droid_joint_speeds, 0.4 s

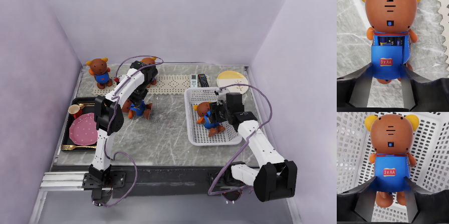R joints 7 65 46 -29 -9 -6, 289 -246 129, 64 24 -73, 30 -95 -5, 45. L joints -28 128 124 -93 -26 -98, 380 156 122, 10 44 -89, 93 -35 -7, 45. Camera -171 12 948, 51 -2 -86, -2 -100 2

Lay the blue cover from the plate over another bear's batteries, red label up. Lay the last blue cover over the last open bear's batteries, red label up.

[0.00, 0.00, 0.00, 0.00, 0.00, 0.00, 0.53, 0.00, 0.02, 0.03, -0.03, -0.01, -0.02, 0.53]
